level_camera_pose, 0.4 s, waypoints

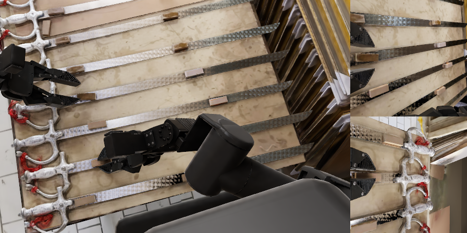R -169 772 89, -73 67 -17, -23 0 97, 15. L -246 748 253, 72 69 3, 6 -1 -100, 39. Camera 802, 0 97 25, 100 0 0
R458693272427567483477500597015 L438687313572569503506499400039

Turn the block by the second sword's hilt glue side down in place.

R458694273428567483477500597000 L439688313572569503505499400040
